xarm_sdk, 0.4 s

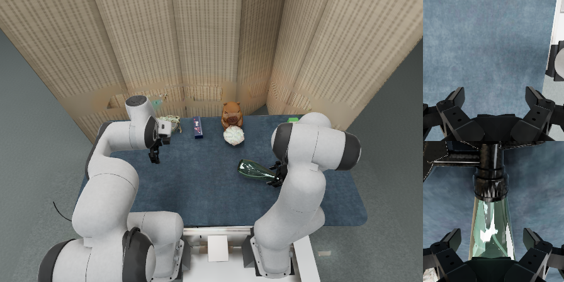R 324 -301 33, 18 54 -82, -95 32 0, 85. L 329 249 300, -2 -2 -100, -100 -1 2, 85. Camera -186 16 1153, 56 0 -83, -3 -100 -1
right.set_servo_cartesian([323.9, -301.4, 33.2, -179.9, 35.0, -108.6])
right.set_gripper_position(849)
left.set_servo_cartesian([329.1, 249.4, 299.9, 178.6, -0.9, -89.6])
left.set_gripper_position(849)

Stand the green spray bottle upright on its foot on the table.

right.set_servo_cartesian([326.1, -296.7, 24.4, -179.8, 35.0, -108.6])
right.set_gripper_position(450)
